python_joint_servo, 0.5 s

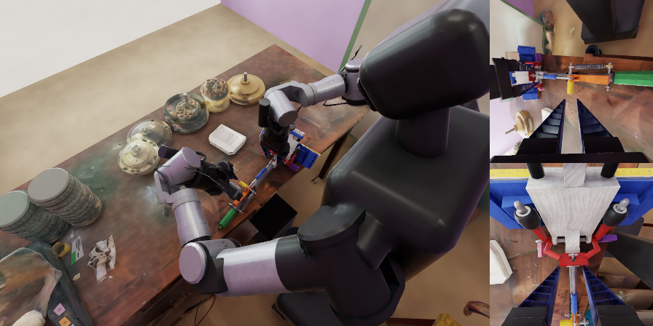R joints -63 -38 63 -92 -66 84 59, 347 -95 58, -3 -4 -100, -99 -9 4, 46. L joints -43 38 -26 -76 85 88 -118, 367 101 102, -23 -57 -79, -10 82 -56, 24. Camera 49 386 910, 37 -39 -85, -72 -69 0
right.servo_j([-1.103, -0.666, 1.099, -1.598, -1.144, 1.474, 1.026])
right.gripper.move(0.046)
left.servo_j([-0.759, 0.672, -0.447, -1.323, 1.485, 1.538, -2.052])
left.gripper.move(0.024)

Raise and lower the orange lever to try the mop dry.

right.servo_j([-1.072, -0.651, 1.125, -1.575, -1.103, 1.428, 1.015])
left.gripper.move(0.026)
